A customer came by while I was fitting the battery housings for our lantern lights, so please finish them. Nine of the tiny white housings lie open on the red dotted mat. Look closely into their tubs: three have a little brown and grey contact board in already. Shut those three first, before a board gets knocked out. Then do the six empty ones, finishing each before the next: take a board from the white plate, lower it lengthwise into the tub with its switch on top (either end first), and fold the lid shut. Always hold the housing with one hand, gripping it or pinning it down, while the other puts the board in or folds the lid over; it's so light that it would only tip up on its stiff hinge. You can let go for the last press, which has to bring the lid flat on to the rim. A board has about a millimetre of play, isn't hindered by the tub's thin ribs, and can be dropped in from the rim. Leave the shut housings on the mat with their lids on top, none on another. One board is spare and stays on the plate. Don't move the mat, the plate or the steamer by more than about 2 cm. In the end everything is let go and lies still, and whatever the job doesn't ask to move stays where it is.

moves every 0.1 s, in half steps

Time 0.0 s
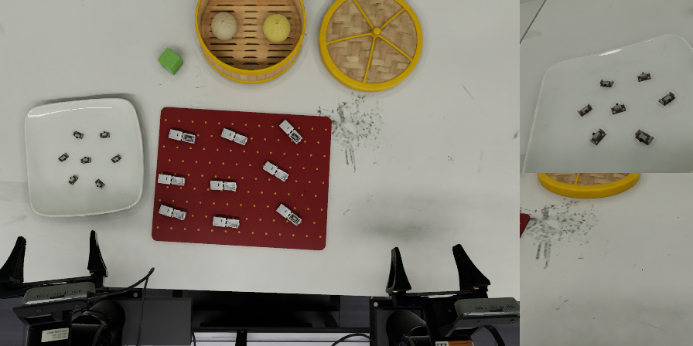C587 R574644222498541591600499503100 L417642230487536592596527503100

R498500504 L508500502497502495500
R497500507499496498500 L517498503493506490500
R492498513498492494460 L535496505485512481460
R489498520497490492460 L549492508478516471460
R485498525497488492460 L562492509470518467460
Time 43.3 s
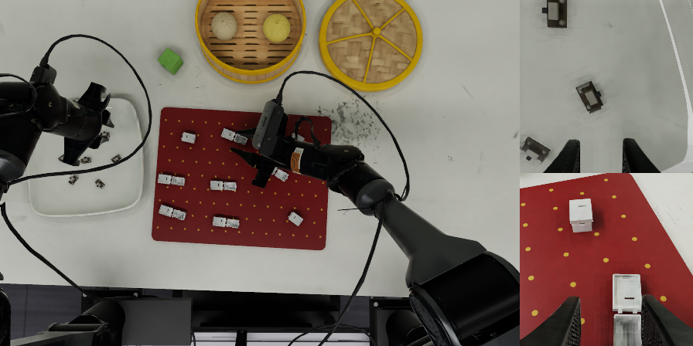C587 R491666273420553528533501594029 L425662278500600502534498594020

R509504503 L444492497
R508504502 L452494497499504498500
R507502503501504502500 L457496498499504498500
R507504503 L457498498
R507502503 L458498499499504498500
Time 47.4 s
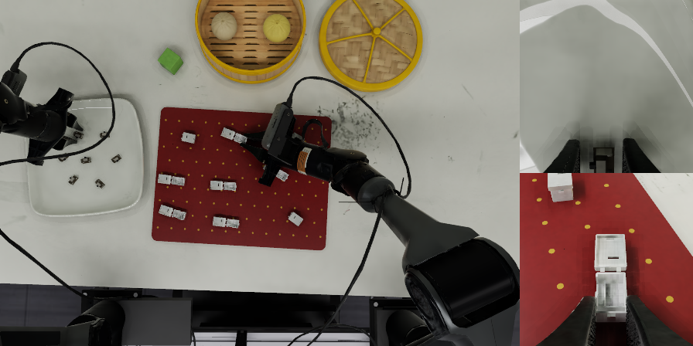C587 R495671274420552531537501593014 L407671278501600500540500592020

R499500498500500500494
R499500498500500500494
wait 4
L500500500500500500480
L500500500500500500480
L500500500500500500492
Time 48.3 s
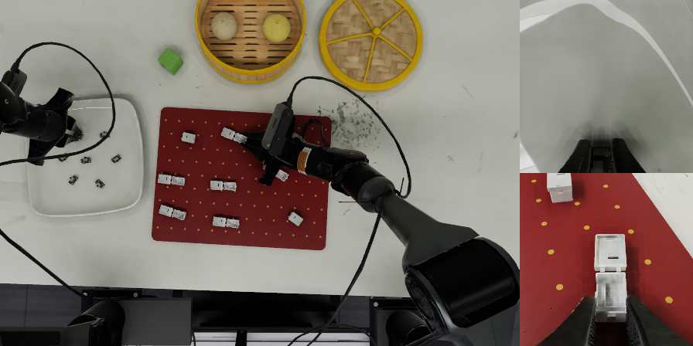C587 R495671274420552531537501593014 L408671278501600500539500592009

L500500500500500500492
L500500500500500500492
L500490500
L500480500
L523462499
L547446502
L547448502
L559456501504500499492
L568466500
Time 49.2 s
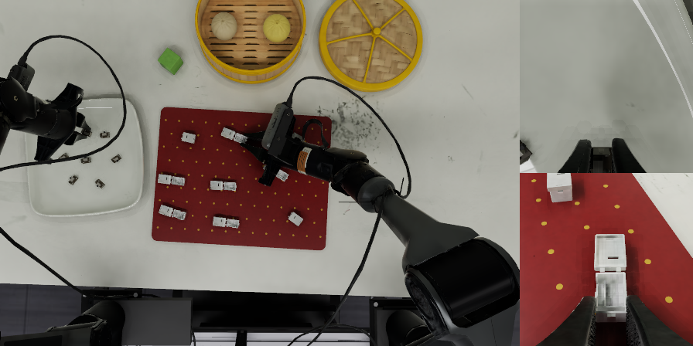C587 R495671274420552531537501593014 L416664278501600501540499592010

L579468499503498498492
L557478495
L559484494501498497492
L567488495503498498492
L581490495
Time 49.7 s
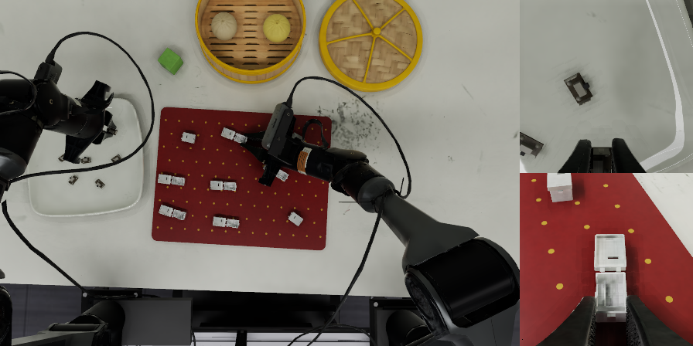C587 R495671274420552531537501593014 L431662278502600502539497592010

L563492496
L562492499503500498492
L568490500
L580490501505498497492
L564490505
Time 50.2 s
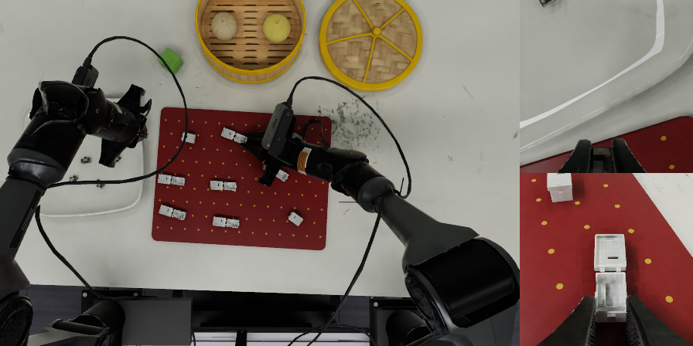C587 R495671274420552531537501593014 L446662276503600503539496592010

L563490507505498497492
L571492507
L584494506505498497492
L564494505
L563494503
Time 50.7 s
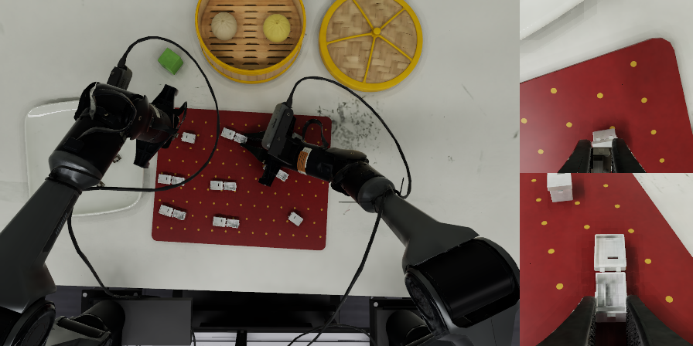C587 R495671274420552531537501593014 L460661277505600505539494592010

L569492506
L581492505503498498492
L560494503
L559496498
L565496499503500501492
